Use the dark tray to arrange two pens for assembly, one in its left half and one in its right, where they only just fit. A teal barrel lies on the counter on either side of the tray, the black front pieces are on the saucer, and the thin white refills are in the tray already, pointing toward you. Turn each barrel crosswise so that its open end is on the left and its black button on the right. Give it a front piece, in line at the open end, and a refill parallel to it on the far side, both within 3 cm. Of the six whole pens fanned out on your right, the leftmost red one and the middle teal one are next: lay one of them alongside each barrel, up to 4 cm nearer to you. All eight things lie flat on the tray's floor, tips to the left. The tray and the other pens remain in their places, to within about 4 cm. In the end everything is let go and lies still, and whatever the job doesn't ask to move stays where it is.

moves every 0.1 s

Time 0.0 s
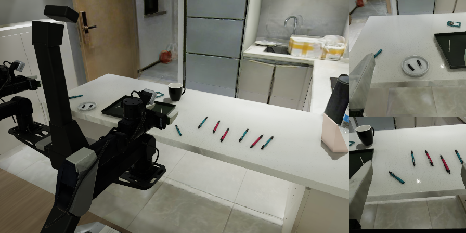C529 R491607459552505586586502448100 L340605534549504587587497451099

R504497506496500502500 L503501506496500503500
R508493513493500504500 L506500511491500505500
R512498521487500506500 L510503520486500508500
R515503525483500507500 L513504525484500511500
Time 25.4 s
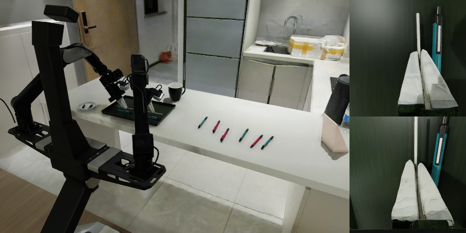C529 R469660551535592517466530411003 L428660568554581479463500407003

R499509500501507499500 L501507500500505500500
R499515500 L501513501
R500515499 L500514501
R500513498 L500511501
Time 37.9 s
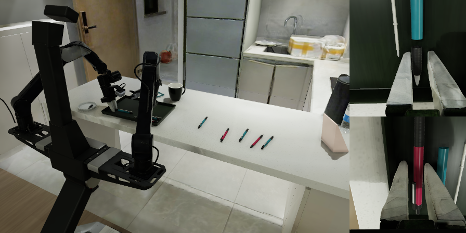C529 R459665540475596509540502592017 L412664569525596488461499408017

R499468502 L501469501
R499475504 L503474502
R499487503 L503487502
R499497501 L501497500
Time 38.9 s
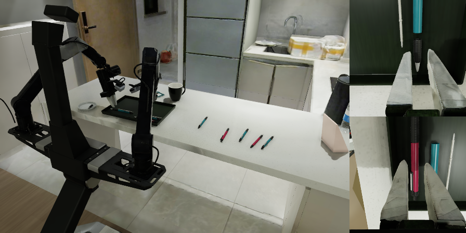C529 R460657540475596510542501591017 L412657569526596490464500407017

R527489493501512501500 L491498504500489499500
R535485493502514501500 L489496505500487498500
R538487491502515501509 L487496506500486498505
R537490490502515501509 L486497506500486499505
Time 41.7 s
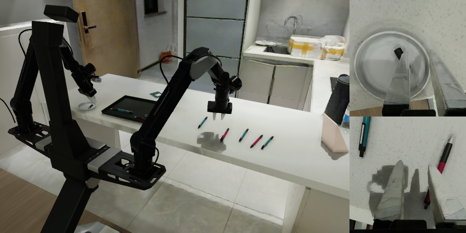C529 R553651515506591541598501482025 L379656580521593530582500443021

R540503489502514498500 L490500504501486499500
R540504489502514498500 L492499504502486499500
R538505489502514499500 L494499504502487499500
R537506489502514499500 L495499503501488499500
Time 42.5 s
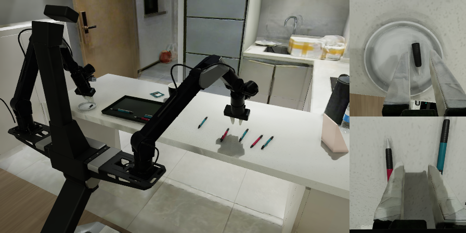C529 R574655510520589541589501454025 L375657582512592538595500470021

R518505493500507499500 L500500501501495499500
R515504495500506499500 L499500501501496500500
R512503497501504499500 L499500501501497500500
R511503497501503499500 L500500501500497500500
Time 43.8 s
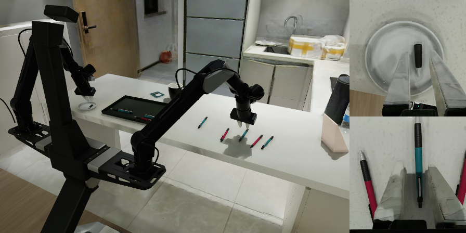C529 R582658507525588539583500445025 L374656582509591540598499479021

hold
hold
hold
R502508499500498500500 L500509500
R503517499499495500500 L500517500499499500500
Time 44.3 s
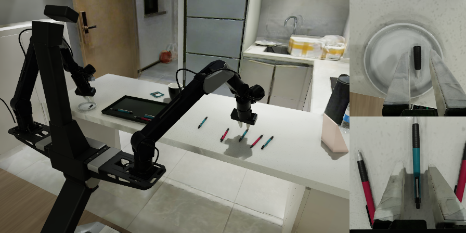C529 R583659507526588539584499446025 L374658583510591541598499479021

R502524498499497500500 L499523498
R500525499 L499523498
R499517500 L500517499
R498512500 L500512499
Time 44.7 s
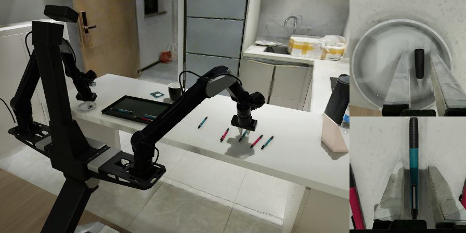C529 R584666507525588539585499448025 L374665582509591540598499480021

R498506501500499501482 L500505500500500500485
R499502501500499501482 L500503499500500500485
R499501500500500500491 L499502499500500501492
L499502498
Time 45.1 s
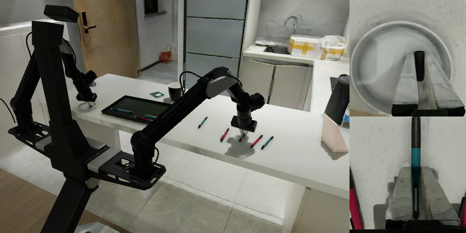C529 R584667507525588540586499448010 L374665583509591541598499480010

R499495500 L499498498
R499491500 L499493498
R499478500 L499479498
R500466501 L501467500
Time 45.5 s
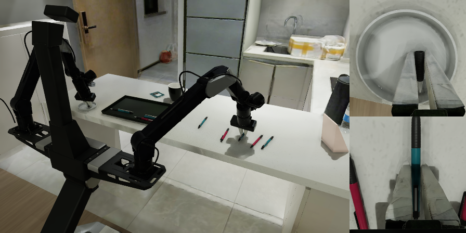C529 R582665506522590538585501448010 L373662581507592538598501480010

R503470503 L504472504
R504482503 L504485504
R501495501 L501497501
hold
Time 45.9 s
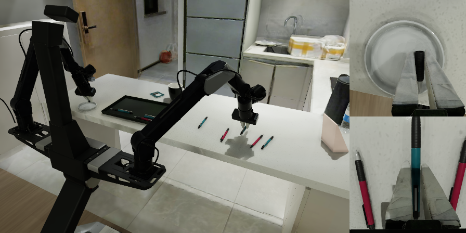C529 R584658507525588540585499448010 L374657582509591540598500480010

hold
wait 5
R491499503500497500500 L508497497500507500500
R483498506500495500500 L516494494500513500500
R473497509500494500500 L527491490500518500500
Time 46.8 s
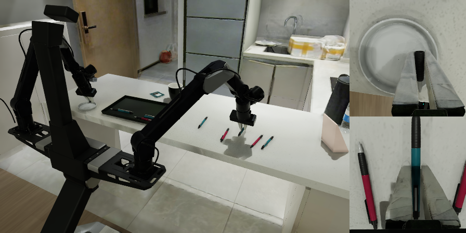C529 R580659507523589539587499450010 L377656580512592538595501469010

R467494515501492499500 L533489490501519500500
R463494515500491499500 L537490489501520500500
R463495514500491500500 L537492488501521500500
R463496513500492500500 L537496487500521500500
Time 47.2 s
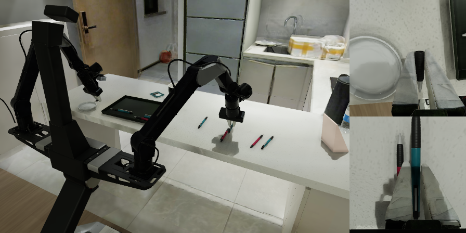C529 R567658512519589542592499460010 L391652576522591535583502444010

R464496513500492499500 L536499487500521500500
R463495513500492499500 L536501487500520501500
R463495513500492499500 L536501487501520501500
R464495513500492499500 L537501486501521500500
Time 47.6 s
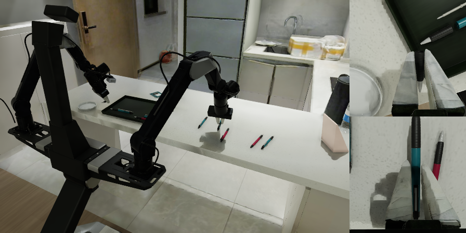C529 R555657516516589543595499468010 L402652572528591529567503426010

R464496513500492500500 L536502486500521500500
R464496513500492500500 L536502487500520500500
R464495513500492499500 L537502487501520500500
R464495513501491499500 L537502487501521500500
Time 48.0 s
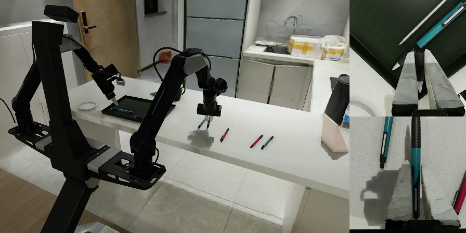C529 R540655520511589544598498479010 L418653566536591520540504408010

R464495513501491499500 L536503486500521500500
R465496512500492499500 L536503487500520500500
R463496513500492499500 L537503487501520500500
R463495513501492499500 L537504487501520499500
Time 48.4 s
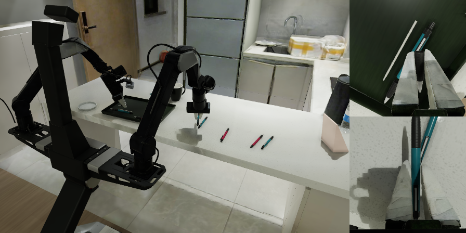C529 R526655525507589545599497490010 L431654560540591509512505401010

R464495513501492499500 L537505487501520499500
R464495512500492500500 L536507487501520500500
R464495513500492500500 L536508487501520500500
R465495513501492499500 L534510488501520499500
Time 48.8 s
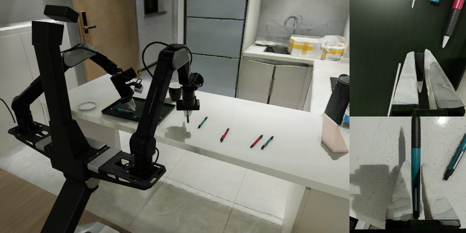C529 R513653529503589546600497500010 L444656555541591499484506402010

R465496512501492499500 L533511489501520499500
R469496510500492499500 L525510492500517500500
R474496509500492499500 L520509494500515499500
R479496508501492500500 L511511498500508499500
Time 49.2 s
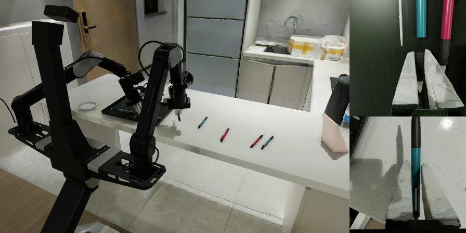C529 R502653532499589546599496510010 L453660552540591491462507408010

R482496507501492500500 L505515500
R486496507501492499500 L501514500
R487497506501492499500 L500512499
R489497505501493500500 L500507500500501500507
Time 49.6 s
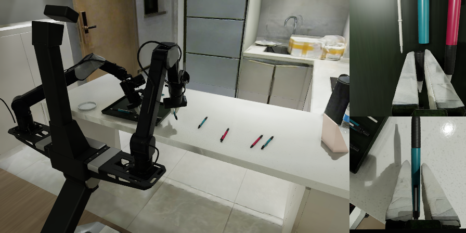C529 R497652534495589546598495520010 L454664552540591490462507408011

R490498504500493500500 L500503500500501500507
R492498504500492500500 L500501500500500500505
R493498504501492500500
R495500503501492500500 L500495500
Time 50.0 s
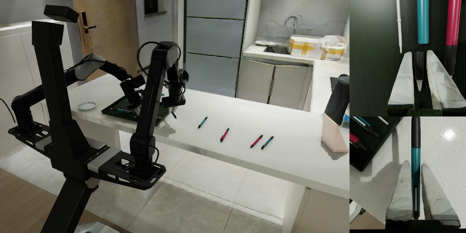C529 R495651535490588546595495530010 L454665552540591490461507408016

R495501502500492499500 L501490500
R497500502500495499500 L500486500
R498500502 L502486500
R497500502500498500500 L501487500
